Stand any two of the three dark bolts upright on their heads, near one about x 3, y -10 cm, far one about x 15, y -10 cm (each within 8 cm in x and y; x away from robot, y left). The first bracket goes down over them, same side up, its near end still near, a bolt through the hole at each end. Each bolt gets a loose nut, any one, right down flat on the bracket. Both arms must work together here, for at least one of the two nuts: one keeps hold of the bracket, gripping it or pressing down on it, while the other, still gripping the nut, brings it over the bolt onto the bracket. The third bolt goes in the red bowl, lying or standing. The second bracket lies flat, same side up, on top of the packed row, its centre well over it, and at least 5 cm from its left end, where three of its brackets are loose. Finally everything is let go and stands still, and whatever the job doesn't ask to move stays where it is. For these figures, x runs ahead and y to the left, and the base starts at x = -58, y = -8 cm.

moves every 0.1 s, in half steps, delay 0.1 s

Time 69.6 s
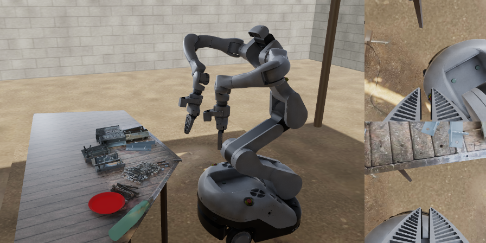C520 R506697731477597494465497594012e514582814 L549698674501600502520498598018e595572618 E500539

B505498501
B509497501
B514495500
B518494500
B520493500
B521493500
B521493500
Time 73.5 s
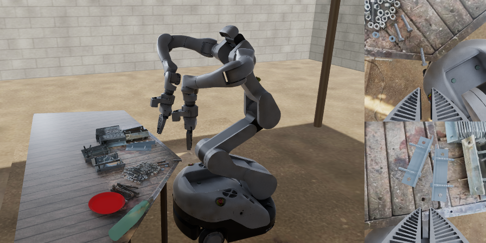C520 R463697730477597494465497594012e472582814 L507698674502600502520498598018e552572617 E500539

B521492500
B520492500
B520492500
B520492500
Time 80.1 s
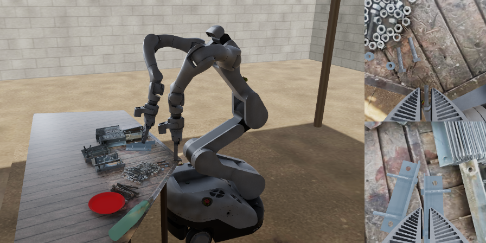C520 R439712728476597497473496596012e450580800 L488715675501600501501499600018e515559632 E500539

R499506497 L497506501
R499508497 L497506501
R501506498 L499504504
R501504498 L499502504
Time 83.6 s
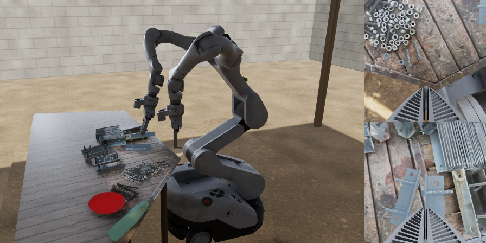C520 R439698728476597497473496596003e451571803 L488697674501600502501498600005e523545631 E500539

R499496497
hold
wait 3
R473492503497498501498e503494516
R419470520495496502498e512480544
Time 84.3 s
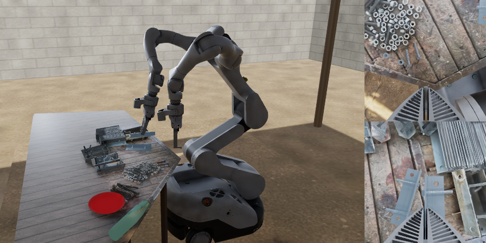C520 R438698728476597496473497596002e452571805 L488697675501600502501498600005e523545632 E500539

R376454546494496504498e521472567
R394458548e519478555
R448478526e510490527
R487496508
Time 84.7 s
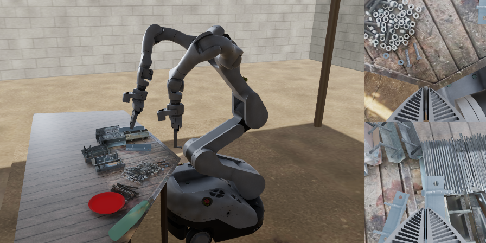C520 R421691734475596493471499596002e455567814 L488697675501600502501498600005e523545632 E500539

R497502503
R497502503
R497502503
R497502503
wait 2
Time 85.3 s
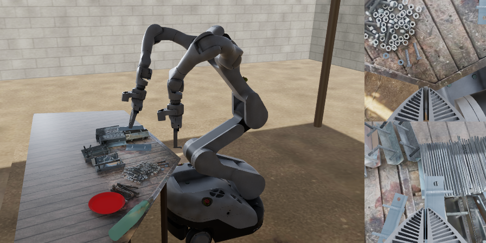C520 R420690735474596493470499596002e455567814 L488697675501600502501498600005e523545632 E500539

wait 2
R494502500e499502497
R475506500e498506495
R451512502e494512492
R432516506e492518487
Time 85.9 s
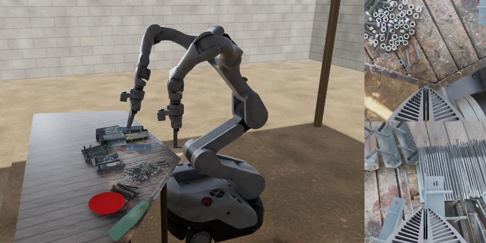C520 R415691735474596493471499596002e455567814 L488697675501600502501498600005e523545632 E500539

R418516510501498503498e493524485
R414518516e491526482
R417520524503500499498e491528482
R423518532503500497498e492530480
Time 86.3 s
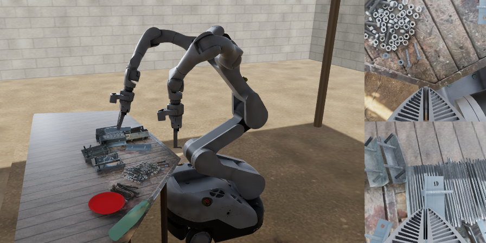C520 R398694739473596494470498595002e453572812 L488697675501600502501498600005e523545632 E500539

R434516536503502497498e493528483
R450514535503502497498e495524485
R464510525501500496498e496520488
R481506512e497512490
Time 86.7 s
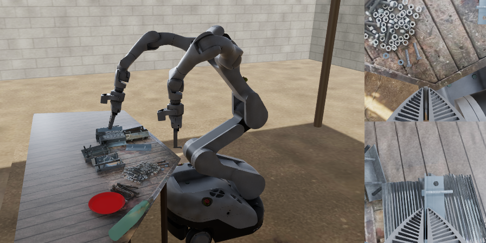C520 R385697747475597496471496596002e452576809 L488697675501600502501498600005e523545632 E500539

R495504502e498506495
R501502496
R503502497
R504502495
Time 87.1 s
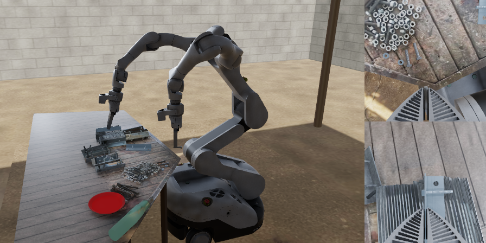C520 R383697749476597496471497596002e452577808 L488697675501600502501498600005e523545632 E500539

R504502495
R504502495
R501500496
R501500496
R501500496
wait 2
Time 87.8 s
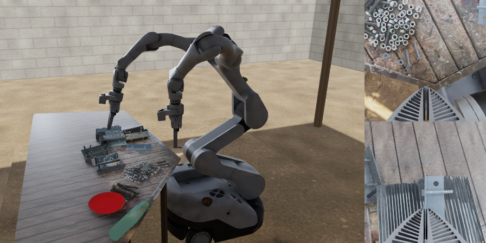C520 R383697748476597496471497596002e452578808 L488697675501600502501498600005e523545632 E500539

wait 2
L494502498e498502499
L477504492499496502494e496506499
L458512481501490504494e492512499
L440518471500486506494e488518498
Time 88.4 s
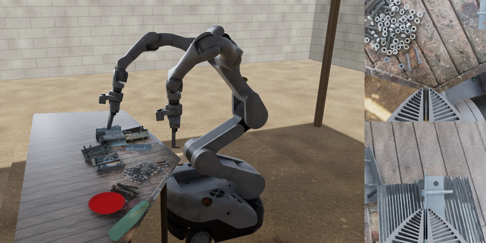C520 R383697748476597496471497596002e452578808 L484697674500600502499498600005e523546632 E500539

L418520461501482509494e486524497
L403522451500478511494e482530498
L391524436500476513494e480536497
L386528426500472513494e478540497
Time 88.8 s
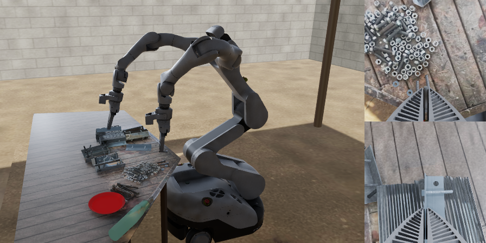C520 R383697748476597496471497596002e452578808 L465700665492600503485496599005e520550631 E500539

L382528412499470515494e478544497
L386528401501468515494e480548497
L391526388501466515494e480550497
L397526375498464516494e481552500
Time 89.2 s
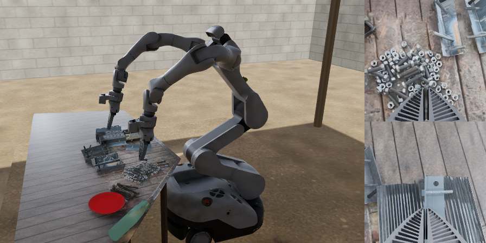C520 R383697748476597496471497596002e452578808 L439703647479598500465492593005e516559631 E500539

L411526367497464516494e481554500
L424522359497464516494e485556499
L441522354497464514495e487556500
L459520350497466514494e489554500
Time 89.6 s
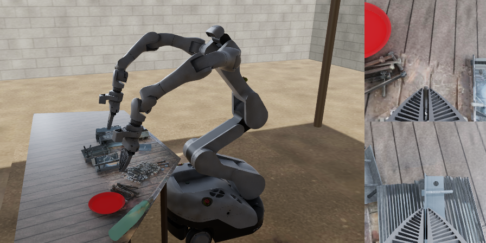C520 R383697748476597496471497596002e452578808 L419705619467594492444488582005e513569631 E500539

L479520355496468511494e491550501
L491516361494470511494e494548500
L505516370495472509495e496544501
L512514379495474509495e497540501
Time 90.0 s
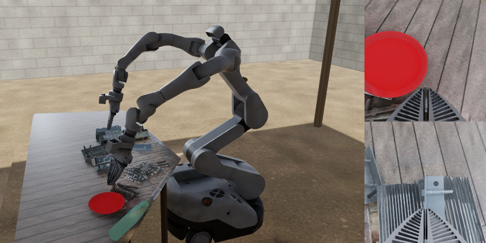C520 R383697748476597496471497596002e452578808 L413706589461590481428483567005e511578631 E500539

L519512397494478506495e499534502
L520508418494484504495e500526500
L517506438497488503495e500520500
L515506463497494501495e500512500
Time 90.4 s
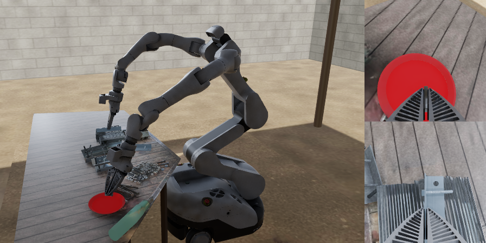C520 R383697748476597496471497596002e452578808 L414706569459587472420481557005e511584631 E500539

L513510486e500506500
L505504498
L503502497
L506504496
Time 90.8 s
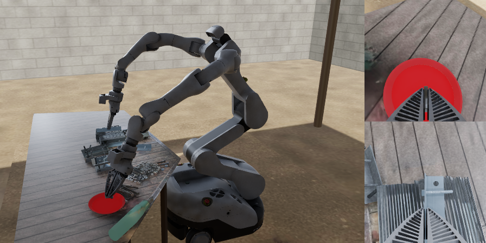C520 R383697748476597496471497596002e452578808 L416707567459587471419481556005e511585631 E500539

L505504498
L504504499
L504502499
L504502499
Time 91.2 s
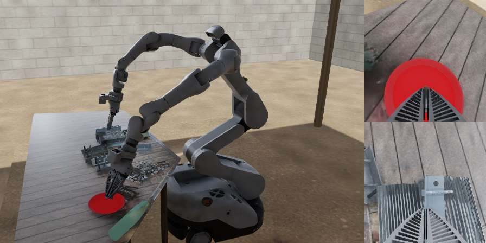C520 R383697748476597496471497596002e452578808 L416707566459587471419481556005e511585631 E500539

hold
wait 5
R500502500 L500502500
R500504500 L499504502
R498504499 L501506503
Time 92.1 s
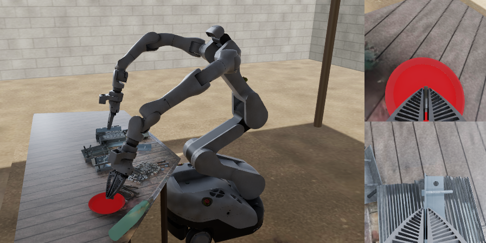C520 R383698748476597496471497596002e452578808 L416707566460587471419481556005e511585631 E500539

R498504499 L501506504
R498504499 L504506501
R498504499 L504506501
R497504501 L502506501
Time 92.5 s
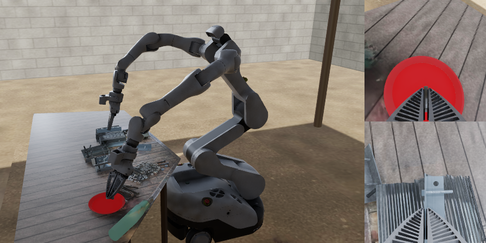C520 R384699748476597496471497596002e452578808 L416708567460587471419481556005e511586631 E500539

R496504501 L502506501
R496504501 L502506501
R497504501 L501506503
R497504501 L503508503
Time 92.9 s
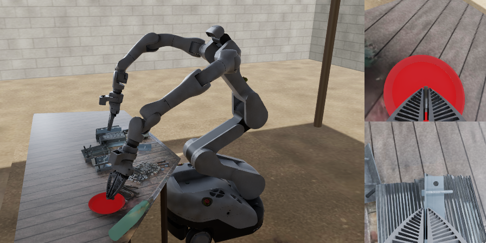C520 R384699748476597496471497596002e452579808 L416709568460587471419481556005e511586631 E500539

R497504501 L504508501
R497504501 L504506501
R497504501e499512502 L502506501
Re501512503 L502504501
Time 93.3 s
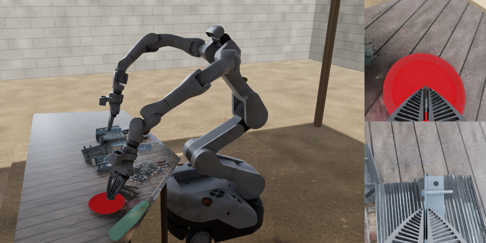C520 R384700747476597496471497596002e451579808 L417710568460587471419481556005e512586630 E500539

R500504506 L502504501
R500502506
R501500504
R501500504 L502504501
hold
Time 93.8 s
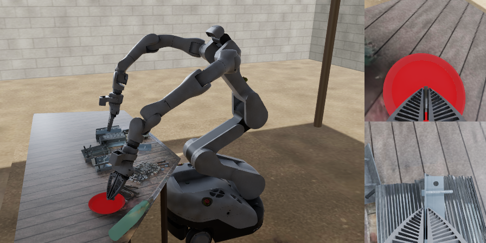C520 R383700748476597496471497596002e452580808 L417710568460587471419481556005e512586630 E500539

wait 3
R500500500500502500514 L502504501500500500514
R500500500500502500511 L502502501500500500513
R501500498500500500508 L502502501500500500510
hold
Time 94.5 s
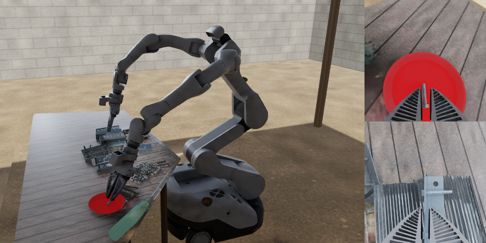C520 R383700748476597496471496596012e452580808 L417710568460587471419481556015e512586630 E500539

hold
hold
R501456498 L500460500
R500410500 L500420500
R496430501 L493432495
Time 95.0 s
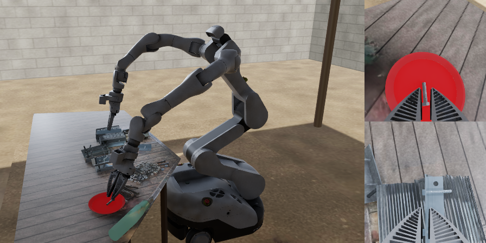C520 R384695748476597497471496596012e452578808 L418706569460587471419482556015e513584629 E500539

R496472499 L493470495
R504498501
hold
hold
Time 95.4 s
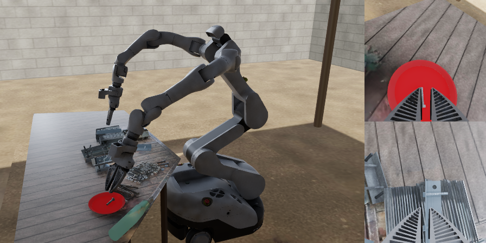C520 R383689748475597496471496596012e452575810 L417700568459586471419481556015e516579627 E500539

hold
hold
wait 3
L502500520503502497500e497496501
L511500572511510487500e499480502
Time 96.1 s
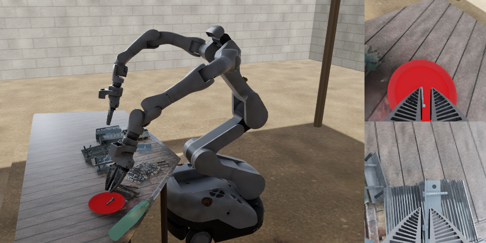C520 R383689748475597496471496596012e452574810 L417700568460587471419482556015e516578627 E500539

L523492639521522478500e499458504
L544476685525534471500e502440507
L567454697525540466500e506430506
L585438687523544466500e507430509
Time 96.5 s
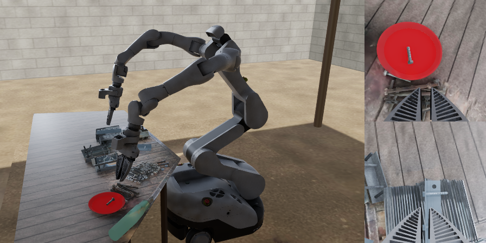C520 R383689748475597496471496596012e452574810 L427699597474596489427488567015e516570628 E500539

L594432656518544468500e509436510
L583438614511538474500e510448508
L555458568505524485500e506466506
L522480529502510494500e503484503
